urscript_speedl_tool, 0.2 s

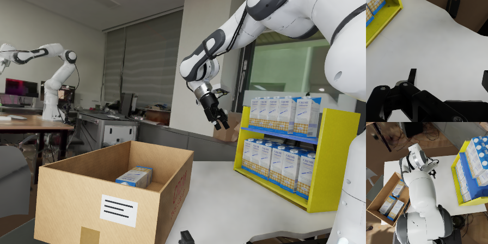R 191 69 849, 52 79 -34, -58 3 -82, 87. Camera 359, 1 7 100, 99 -12 0

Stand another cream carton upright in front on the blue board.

speedl(in_tool([-0.064, 0.095, -0.022, -0.19, -0.24, 0.31]), a=5)
rq_move(1)
